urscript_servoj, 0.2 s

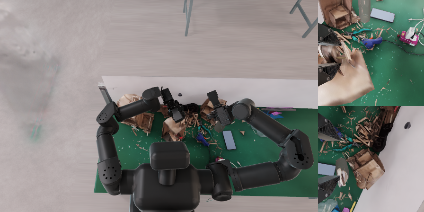R joints 14 -112 -34 -125 -151 58 -58, 409 -307 409, 48 -12 -87, 30 -90 30, 67. L joints -80 21 -75 -96 -3 2 -82, 410 -101 320, -8 -37 -93, -35 88 -32, 35. Camera -106 33 1394, 49 0 -87, 1 -100 0
servoj([0.2525, -1.9522, -0.5937, -2.1881, -2.6289, 1.0186, -1.0142]) # right
rq_move(97) # right
servoj([-1.4043, 0.3596, -1.3146, -1.6817, -0.0461, 0.0314, -1.4254]) # left
rq_move(173) # left

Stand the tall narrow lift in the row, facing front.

servoj([-1.4104, 0.3584, -1.3089, -1.6832, -0.0406, 0.0350, -1.4327]) # left
rq_move(188) # left
